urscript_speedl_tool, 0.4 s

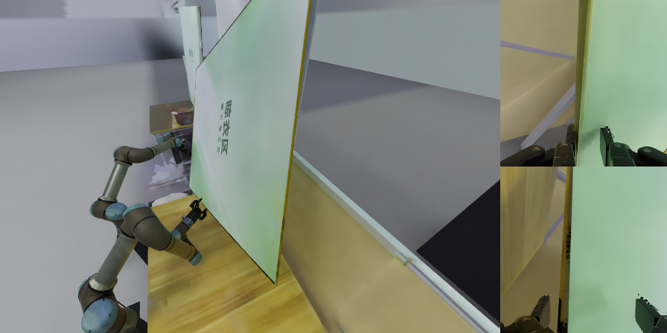R -333 1024 857, 40 4 91, -42 -88 22, 81. L -589 1019 1462, 79 44 -42, -11 -58 -81, 25. Camera 1195, 0 62 78, 100 0 0

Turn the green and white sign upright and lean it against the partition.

speedl(in_tool([-0.005, -0.005, 0.012, 0.01, -0.03, 0.00]), a=5) # right
rq_move(142) # right
speedl(in_tool([-0.001, 0.001, 0.000, 0.00, 0.00, 0.00]), a=5) # left
rq_move(254) # left
